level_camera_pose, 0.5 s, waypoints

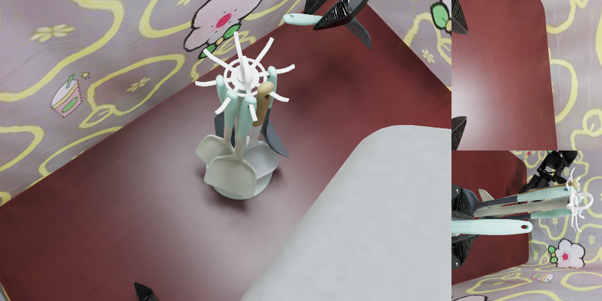R 134 560 380, -70 42 -58, -62 6 78, 18. L -204 793 -18, -38 60 70, 89 2 46, 92. Camera 874, 0 96 29, 100 0 0
R533640345430542442438506578018 L449698246462560570589502546092

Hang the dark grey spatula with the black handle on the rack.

R529630339437532429425500566000
